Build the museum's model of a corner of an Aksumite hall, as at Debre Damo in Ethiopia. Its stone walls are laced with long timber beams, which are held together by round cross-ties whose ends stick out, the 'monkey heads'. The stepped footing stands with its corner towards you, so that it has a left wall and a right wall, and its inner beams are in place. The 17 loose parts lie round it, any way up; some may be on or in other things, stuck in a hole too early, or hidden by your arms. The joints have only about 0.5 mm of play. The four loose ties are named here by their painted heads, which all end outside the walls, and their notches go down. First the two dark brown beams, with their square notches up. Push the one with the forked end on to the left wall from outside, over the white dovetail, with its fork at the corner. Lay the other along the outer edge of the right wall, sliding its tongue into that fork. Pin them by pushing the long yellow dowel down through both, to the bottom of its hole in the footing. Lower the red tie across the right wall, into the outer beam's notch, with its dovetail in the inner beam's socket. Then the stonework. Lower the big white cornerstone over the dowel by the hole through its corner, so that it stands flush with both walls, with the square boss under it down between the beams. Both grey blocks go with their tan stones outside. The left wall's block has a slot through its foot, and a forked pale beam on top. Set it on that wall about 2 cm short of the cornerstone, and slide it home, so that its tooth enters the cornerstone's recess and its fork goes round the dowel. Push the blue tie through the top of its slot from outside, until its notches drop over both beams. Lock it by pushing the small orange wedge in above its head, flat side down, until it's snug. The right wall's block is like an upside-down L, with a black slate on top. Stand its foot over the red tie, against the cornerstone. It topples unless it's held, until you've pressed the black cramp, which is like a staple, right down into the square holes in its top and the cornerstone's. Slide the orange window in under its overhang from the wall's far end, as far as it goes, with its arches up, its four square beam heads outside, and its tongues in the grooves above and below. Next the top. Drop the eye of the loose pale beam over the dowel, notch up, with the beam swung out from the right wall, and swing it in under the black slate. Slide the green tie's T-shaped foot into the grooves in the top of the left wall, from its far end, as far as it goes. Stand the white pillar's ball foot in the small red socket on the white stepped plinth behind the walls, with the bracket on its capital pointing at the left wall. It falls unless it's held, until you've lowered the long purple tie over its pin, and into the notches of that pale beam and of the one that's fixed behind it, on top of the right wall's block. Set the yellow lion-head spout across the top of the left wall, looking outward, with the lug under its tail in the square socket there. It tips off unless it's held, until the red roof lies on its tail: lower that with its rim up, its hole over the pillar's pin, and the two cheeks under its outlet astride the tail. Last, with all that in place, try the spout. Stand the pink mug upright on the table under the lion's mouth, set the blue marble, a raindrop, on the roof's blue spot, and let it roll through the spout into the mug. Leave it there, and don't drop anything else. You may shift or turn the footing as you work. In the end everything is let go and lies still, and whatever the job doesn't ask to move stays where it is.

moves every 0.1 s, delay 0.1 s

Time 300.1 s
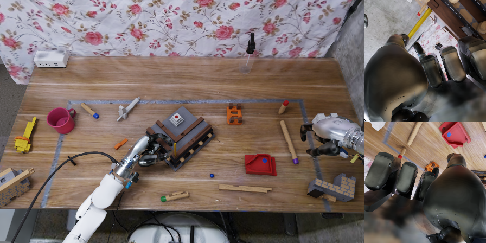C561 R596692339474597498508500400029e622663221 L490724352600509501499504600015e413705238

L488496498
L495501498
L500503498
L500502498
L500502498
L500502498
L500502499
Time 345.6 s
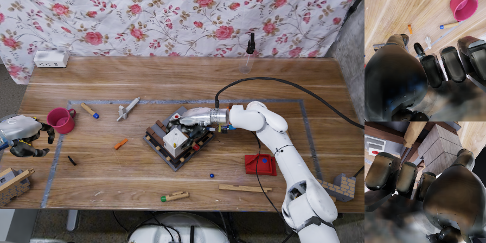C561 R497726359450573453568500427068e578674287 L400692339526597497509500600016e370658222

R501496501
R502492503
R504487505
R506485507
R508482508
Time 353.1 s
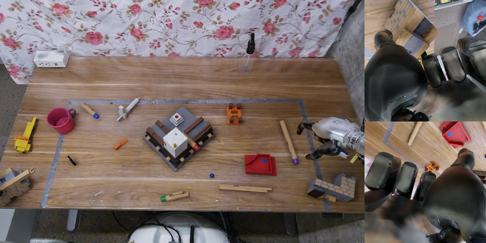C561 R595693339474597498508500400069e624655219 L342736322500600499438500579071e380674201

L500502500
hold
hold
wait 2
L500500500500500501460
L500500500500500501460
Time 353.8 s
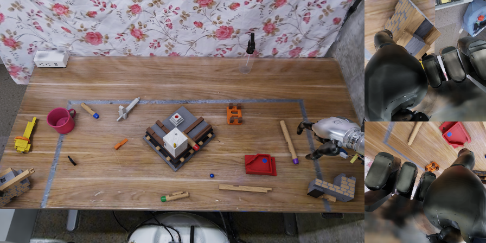C561 R595692339474597498508500400069e624655219 L342736322500600500438500578060e380674201

L501501500500500500460
L501501500500500500460
L501501500500500500460
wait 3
L501490500
L501480500
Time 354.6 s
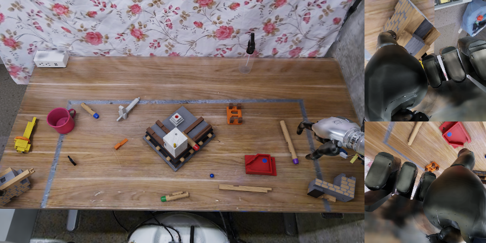C561 R595692339474597498508500400069e624655219 L343736322500600499438501578060e380674201

L498472501
L496471500
L497482499
L498492499
L499499498
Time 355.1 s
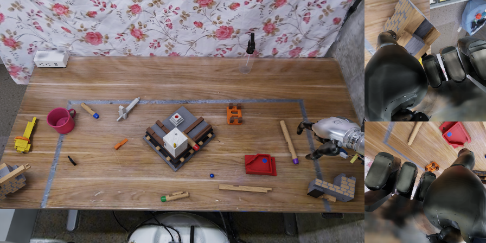C561 R595692339474597498508500400069e624655219 L343726323500600500438500578060e379673201

L499499498
L499499499
hold
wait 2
L512494506500502498490
L525489512501504496490
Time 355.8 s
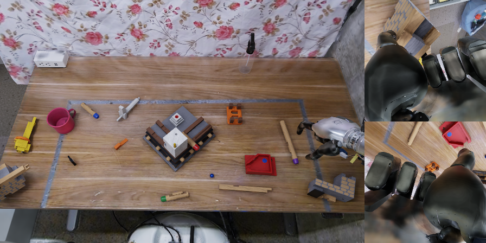C561 R595693339474597498508500400069e624655219 L344726322501600499438501579060e379672201

L532485517502505496490
L520488513502503498490
L522490515502505497490
L528492517502508494490
L534491520502510493490
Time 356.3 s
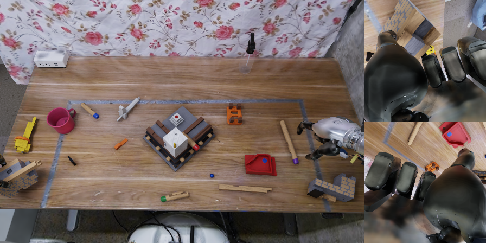C561 R595693339474597498508500400069e624655219 L358723327509600499447505584060e378672203

L520492515502506496490
L521492515502506497490
L528492517502509495490
L534491520503511494490
L520492516503507497490
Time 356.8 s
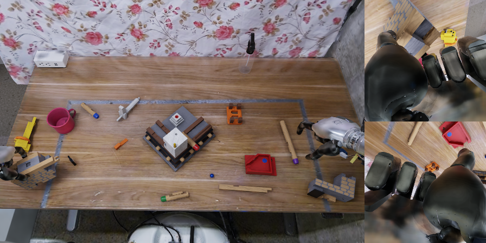C561 R595693339474597498508500400069e624655219 L372721333518598499460508591060e376671208

L521492516503507497490
L528492518502509496490
L534491520503511496490
L522492516503507498490
L522492516503508498490
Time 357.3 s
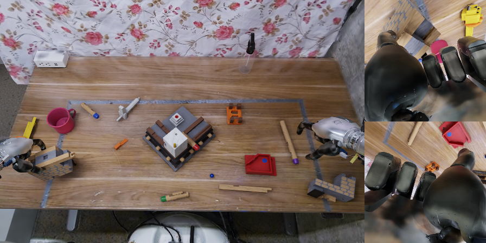C561 R595693339474597498508500400069e624655219 L385719339523597498474508596060e375671214

L528492518503510497490
L534490521503512497490
L522491516503508498490
L521490516503508499490
L527491518503510498490
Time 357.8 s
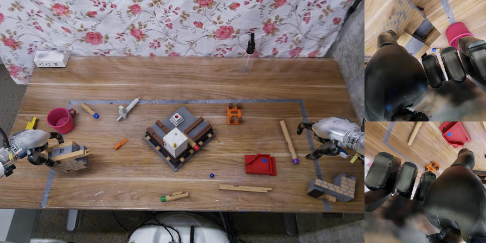C561 R595693339474597498508500400069e624655219 L397718344527596497489507599060e373669222

L534490521504513498490
L521490517504508499490
L521489517503508500490
L528490519503511500490
L534488521504513500490
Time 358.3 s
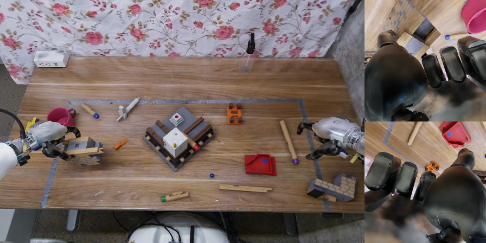C561 R595693339474597498508500400069e624655219 L412718350528596493508504600060e373667231

L520486519504508500490
L521485519505508500490e505506523
L527487521505510501490e508510529
L537486523505513500490
L525483520504508500490
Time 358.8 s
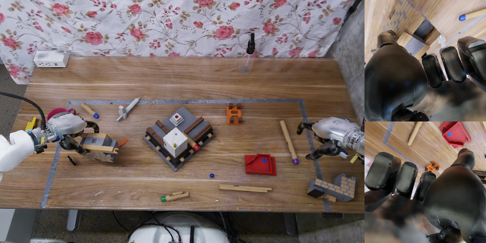C561 R595693339474597498508500400069e624655219 L425717355525597492526501597060e375668243

L524482521505508500490
L529486521505510502490
L537487522504513502490
L526483519504508500490
L526482520505508500490
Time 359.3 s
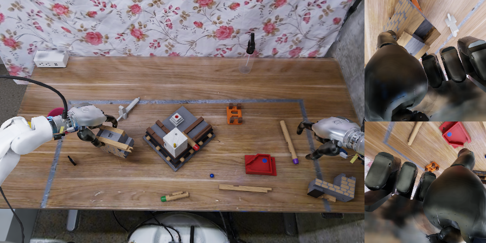C561 R595693339474597498508500400069e624655219 L438714361521598492541499591060e380670257

L530486520505510503490
L539487521504512503490
L528483518504508501490
L527483518504508502490
L531488519504510504490
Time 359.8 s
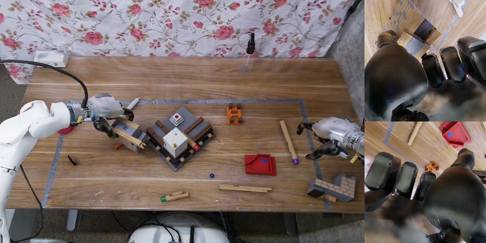C561 R595693339474597498508500400069e624655219 L449713367513599493554498584060e388671269

L540487521504512505490
L529484516504508502490
L529484517504507503490
L531489518504509505490
L537489518504511505490
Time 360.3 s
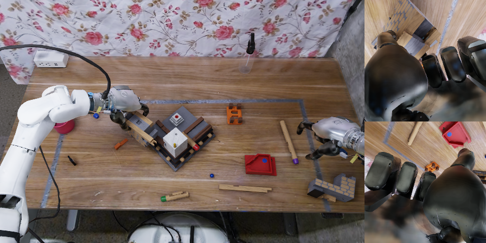C561 R595693339474597498508500400069e624655219 L463713373503600495566501575060e396669281

L527485514504507503490
L522488513503504501490
L520495511502503501490
L520497509
L518495508501502501490
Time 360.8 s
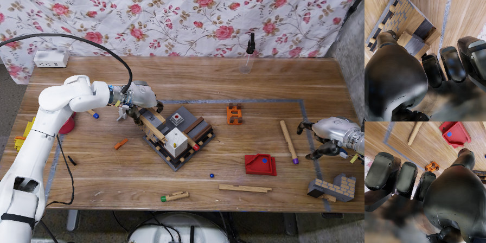C561 R595693339474597498508500400069e624655219 L473713377499600498572502570060e404667289

L513494507
L509496505
L505499503
L504502502
L504502501
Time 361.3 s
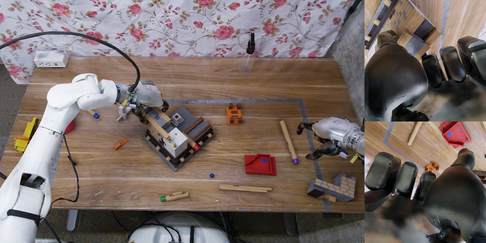C561 R595693339474597498508500400069e624655219 L475713379498600499572502569060e407666291

L504504500
L504506499
L503505498
L503502498
L503500499
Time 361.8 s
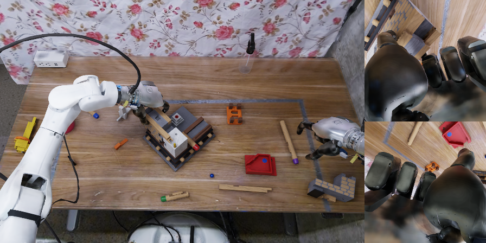C561 R595693339474597498508500400069e624655219 L476715379498600499572502569060e407667291

L503500500
L503500500
L503500500
L502499500
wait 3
L500501502
L500503504500501499490
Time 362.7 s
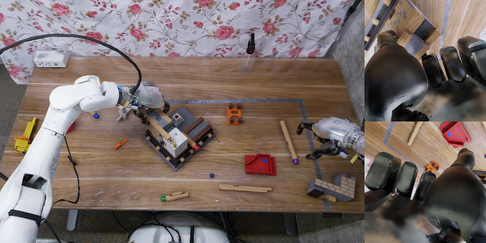C561 R595693339474597498508500400069e624655219 L476716378499600499572502569060e408667291

L499502504
L499497503
L499495503
L500495503
L500496503
L500496502
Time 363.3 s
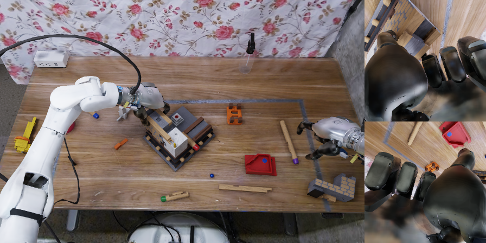C561 R595693339474597498508500400069e624655219 L476717379499600498573502568060e409667291

L499497501
L499498501
L499498501
hold
hold
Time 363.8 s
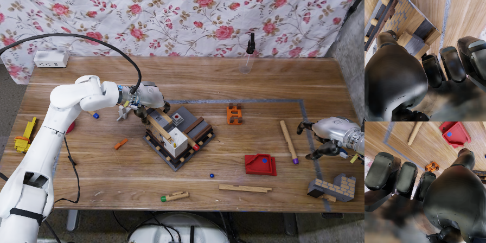C561 R595693339474597498508500400069e624655219 L476716379499600499573501568060e409666292

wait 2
L500502500
L500504500
L500505500
L500506499
L500507498
L501508498
L501508498
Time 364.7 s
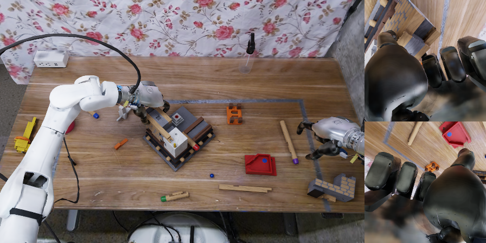C561 R595693339474597498508500400069e624655219 L476716380500600500573500568060e408666292

L501508497
L501508497
L501508497
L500508497
L500508497
L500507497
L500507497
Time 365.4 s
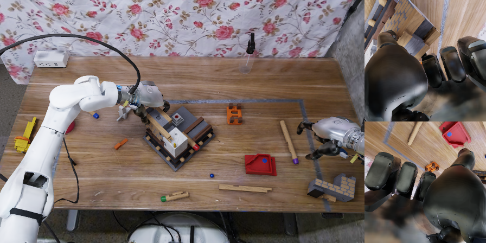C561 R595693339474597498508500400069e624655219 L476716380500600500573500568060e409666292

L500507497
L500507497
L500507497
L500507497
L500507497
L500504498
L500502499
L500502499
L500503498
L500503498
L500503498
L500503498
L500503498
L500503499
L500503499
L500502499
L500502499
L500503499
L500503499
L500502498
L500501498
L500500498
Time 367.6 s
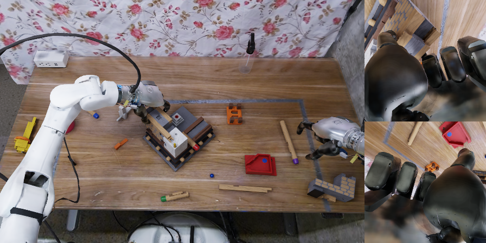C561 R595693339474597498508500400069e624655219 L476716380500600499573501569060e409666292

L499498497
L499497498
L499497499
L500496501
L500497501
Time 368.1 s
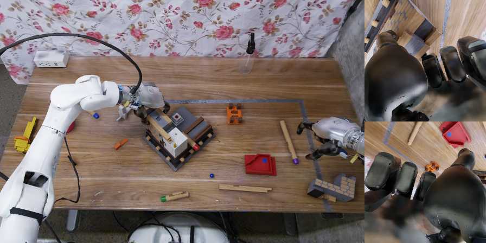C561 R595693339474597498508500400069e624655219 L476717379498600499573502568060e409666292

L500497501
L500497501
L501497501
hold
hold
hold
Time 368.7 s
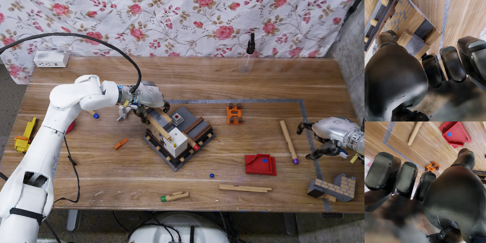C561 R595693339474597498508500400069e624655219 L476716379499600499573501568060e409666292

hold
L500500500
L499501500
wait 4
L499502500
L498503499
L500503499
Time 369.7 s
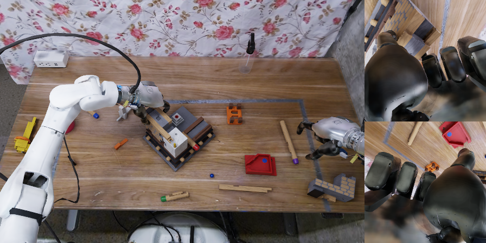C561 R595693339474597498508500400069e624655219 L476716379499600499573501568060e408666292

L501502500
L503500500
L503500499
L503500499
L502500498
